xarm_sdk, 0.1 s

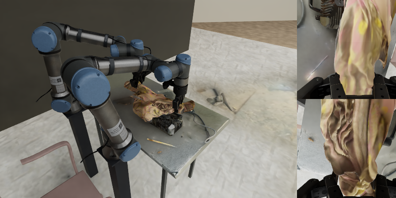R 347 -455 233, 0 0 -100, 95 30 0, 53. L 325 -131 235, 0 0 -100, -98 -18 0, 44. Camera -365 -943 904, 57 59 -58, 72 -70 0
right.set_servo_cartesian([346.6, -454.5, 232.9, -179.9, 0.1, 107.5])
right.set_gripper_position(516)
left.set_servo_cartesian([324.9, -131.2, 234.6, 180.0, 0.2, -79.4])
left.set_gripper_position(431)

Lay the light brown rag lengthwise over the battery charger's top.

right.set_servo_cartesian([347.2, -455.2, 217.3, -179.8, 0.0, 107.5])
right.set_gripper_position(132)
left.set_servo_cartesian([326.2, -131.4, 219.6, 179.9, 0.3, -79.4])
left.set_gripper_position(46)
